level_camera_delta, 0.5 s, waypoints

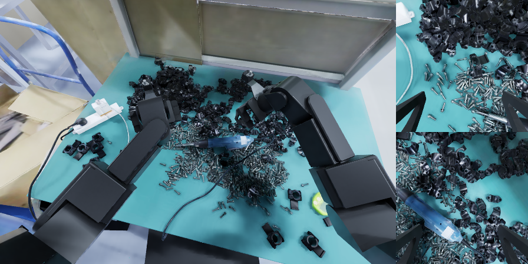R 168 474 350, -29 90 33, 76 0 65, 99. L -136 499 337, -15 88 45, 95 0 31, 99. Base. Camera 629, 0 87 49, 100 0 0

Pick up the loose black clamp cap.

R500500500500500500499 L500500500500500500499 B522489506
